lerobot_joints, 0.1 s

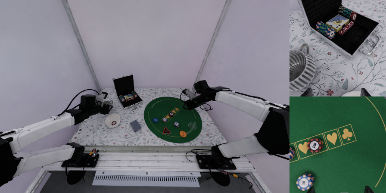R joints 13 79 61 -45 -7 -12, 319 -310 150, 43 21 -88, 44 -90 0, 59. L joints -18 59 32 -7 1 1, 315 295 154, 79 -28 -54, -33 -94 0, 57. Camera -162 2 651, 77 2 -64, 1 -100 -1
{"right_j1.pos": 12.6, "right_j2.pos": 78.5, "right_j3.pos": 61.4, "right_j4.pos": -45.2, "right_j5.pos": -6.8, "right_j6.pos": -11.6, "right_grip.pos": 63, "left_j1.pos": -18.4, "left_j2.pos": 58.9, "left_j3.pos": 32.5, "left_j4.pos": -6.8, "left_j5.pos": 0.9, "left_j6.pos": 0.7, "left_grip.pos": 61}

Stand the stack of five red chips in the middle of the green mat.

{"done": true}
